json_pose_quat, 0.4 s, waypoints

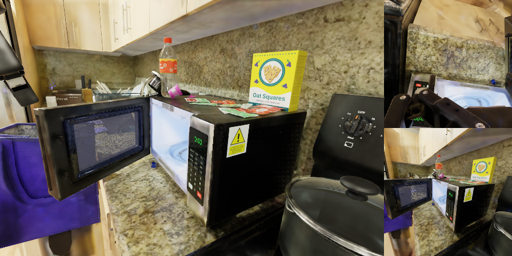R 365 -80 334, 33 1 -94, 4 100 2, 88. Camera 326 -464 385, 71 64 -28, 68 -73 5
{"arm": {"position": [0.365, -0.080, 0.334], "rotation": [0.169, 0.020, 0.985, 0.008], "gripper": 0.088}}

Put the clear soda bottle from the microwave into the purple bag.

{"arm": {"position": [0.469, -0.010, 0.439], "rotation": [0.273, -0.012, 0.962, 0.022]}}
